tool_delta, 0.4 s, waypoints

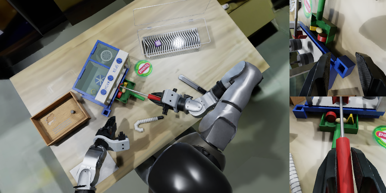R 30 773 120, -86 41 29, 31 0 95, 17. L -110 779 28, 26 65 71, -1 74 -68, 31. Camera 835, 0 99 16, 100 0 0

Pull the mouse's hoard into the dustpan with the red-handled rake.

R502494493501500502483 L500500500500500500501
